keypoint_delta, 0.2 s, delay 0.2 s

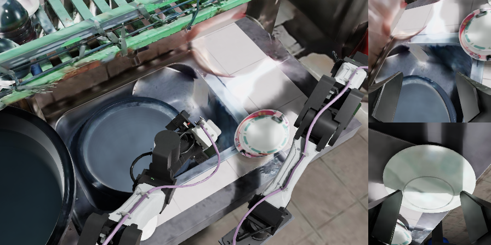R 432 989 628, 8 99 13, 78 2 -63, 84. L 40 852 523, 57 16 81, 70 42 -58, 80. Camera 1017, 0 85 53, 100 0 0

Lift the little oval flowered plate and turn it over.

R497513498499500493487503503 L500504499503506495498504502
